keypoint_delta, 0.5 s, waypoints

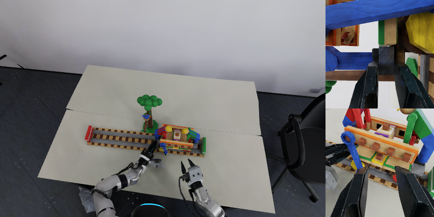R 116 910 236, -31 25 92, 95 -1 32, 30. L -22 1000 359, 52 0 85, 1 100 -1, 16. Camera 1073, 1 87 49, 100 -1 0

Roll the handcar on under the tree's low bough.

R535496485481502486469503493 L500500500500495500501504500
